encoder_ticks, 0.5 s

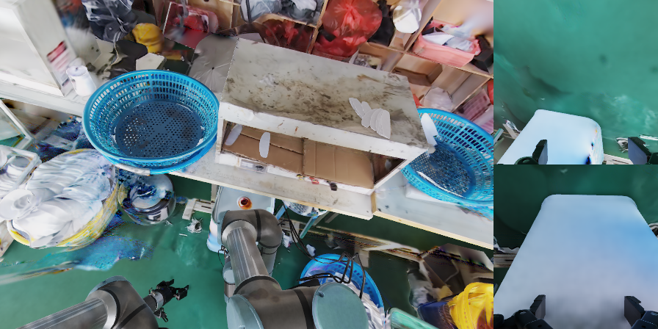R joints 77 44 70 -244 -101 13, 394 -313 329, 57 -33 -75, 51 86 0, 88. L joints 28 60 41 -233 -91 -29, 298 12 240, 30 -61 -73, 61 71 -35, 88. Camera 62 -60 1703, 48 -29 -83, -33 -93 13
2926,2550,2848,-732,893,2201,88,2367,2726,2510,-605,1008,1718,88

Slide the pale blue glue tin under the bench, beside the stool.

2901,2524,2837,-704,907,2178,88,2367,2726,2510,-605,1008,1718,88
